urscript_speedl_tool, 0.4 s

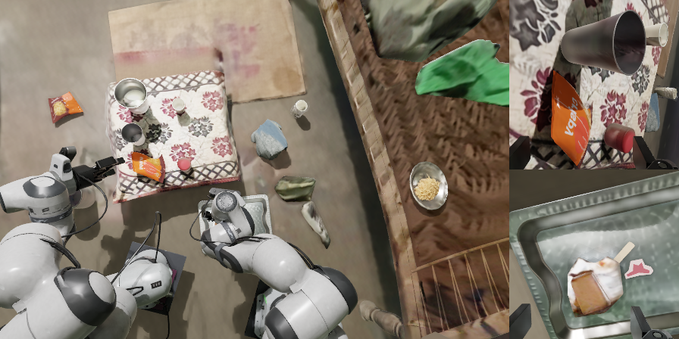R 43 1278 -46, -2 98 -20, 99 -1 -12, 88. L -331 1115 158, 64 66 39, 56 -75 35, 88. Camera 1386, 15 98 14, 99 -15 0

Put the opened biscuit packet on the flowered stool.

speedl(in_tool([0.000, -0.001, 0.000, 0.00, 0.00, 0.00]), a=5) # right
rq_move(1) # right
speedl(in_tool([0.000, 0.000, 0.000, 0.00, 0.00, 0.00]), a=5) # left
rq_move(0) # left
